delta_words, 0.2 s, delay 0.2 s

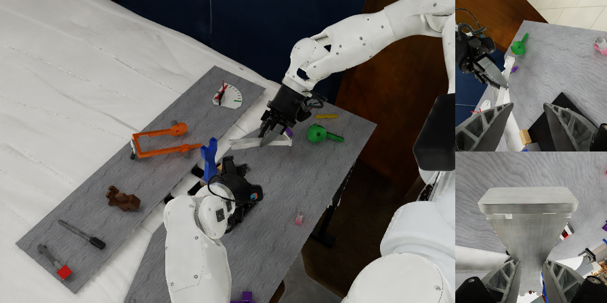R 89 795 683, -50 74 -46, 25 -39 -89, 24. L 51 760 528, 45 56 70, 17 71 -68, 37. Camera 1038, 0 78 63, 100 0 0

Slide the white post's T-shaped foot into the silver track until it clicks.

R right 39 down 3 near 87 tipnear 8 ccw 11 tipleft 4 close 24 L right 25 down 17 away 6 tipaway 11 cw 9 tipleft 4 close 1
